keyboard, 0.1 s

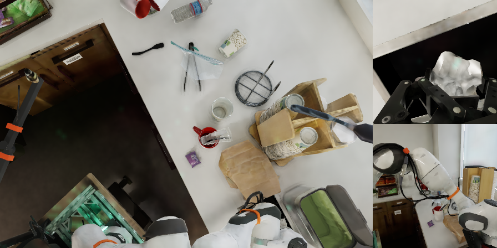R 342 1439 -245, 0 100 0, -10 0 99, 74. Camera 1460, -1 99 14, 100 1 0

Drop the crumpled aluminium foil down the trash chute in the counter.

> x40
